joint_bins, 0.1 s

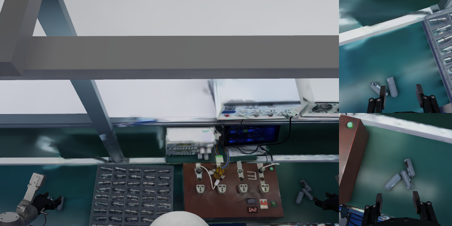R joints -49 52 56 -89 18 34 65, 277 -591 170, 52 17 -84, 31 -95 -1, 51. L joints 41 39 -51 -111 -7 49 -63, 276 492 168, 54 -16 -83, -26 -97 1, 50. Camera 47 39 1351, 46 -1 -89, 0 -100 1

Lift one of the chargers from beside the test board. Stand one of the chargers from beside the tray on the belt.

126 129 129 128 127 131 127 182 131 129 127 128 127 128 128 181
